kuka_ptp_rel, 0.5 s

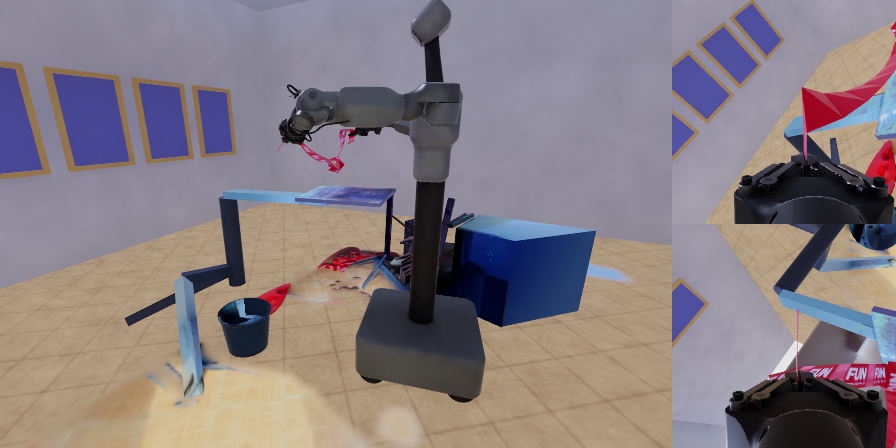R joints -85 26 75 95 -147 -6 66, 484 -396 267, 68 67 -29, -68 44 -58, 2. L joints 112 -7 -84 -77 -48 -29 60, 499 480 268, 66 -68 -31, -69 -38 -62, 2. Camera -22 1561 311, 28 -92 -29, -96 -29 -2

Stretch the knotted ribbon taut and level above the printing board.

R: PTP_REL {A1 -1.05, A2 -0.29, A3 1.10, A4 0.18, A5 -0.16, A6 0.10, A7 -0.07}
R: GRIP(0.0)
L: GRIP(0.0)
